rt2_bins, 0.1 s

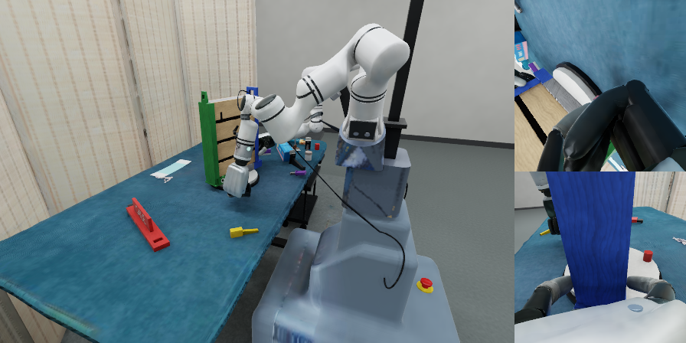R 438 -129 88, 14 96 -26, 99 -16 -5, 60, tips -4 84 135, -14 134 153, -15 87 76, -34 79 72, -51 80 66. L 384 119 40, 25 -74 -62, 22 67 -71, 16, tips 1 95 118, 21 114 147, 21 87 84, 37 78 73, 54 80 67. Camera 1 906 486, 34 -85 -40, -93 -37 -1

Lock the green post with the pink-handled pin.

0 128 128 128 128 128 128 120 128 128 128 128 128 128 128 128 128 128 128 128 128 128 128 129 128 128 128 128 128 255 128 128 128 128 128 128 128 128 128 128 128 128 128 128 128
